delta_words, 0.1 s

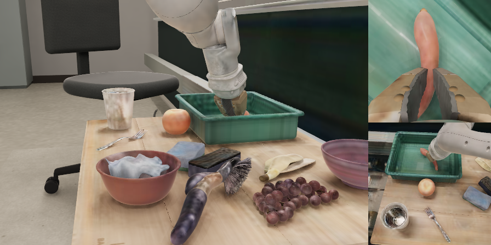R 143 254 1038, 27 91 31, 81 -4 -58, 23. Camera 288, 0 25 97, 100 0 0

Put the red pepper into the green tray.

R down 8 tipaway 0
